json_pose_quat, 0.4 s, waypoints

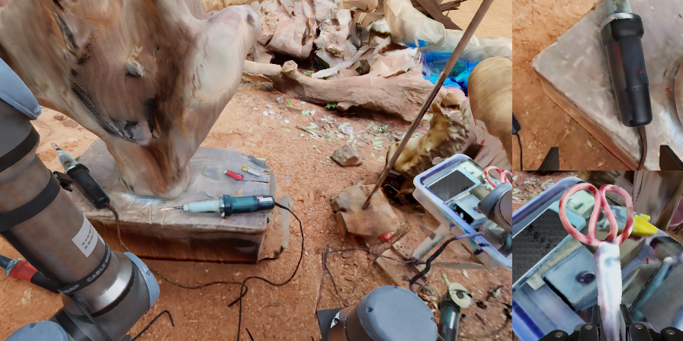R 203 -768 287, 56 -26 -79, -42 -91 0, 21. L 468 480 161, 41 -4 -91, 49 -83 26, 88. Camera -113 1 886, 66 -13 -74, -13 -99 6
{"right": {"position": [0.203, -0.768, 0.287], "rotation": [0.070, 0.923, -0.206, 0.317], "gripper": 0.021}, "left": {"position": [0.468, 0.480, 0.161], "rotation": [0.078, 0.937, 0.277, 0.197], "gripper": 0.088}}

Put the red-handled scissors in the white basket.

{"right": {"position": [0.189, -0.789, 0.236], "rotation": [0.072, 0.922, -0.205, 0.320], "gripper": 0.000}}
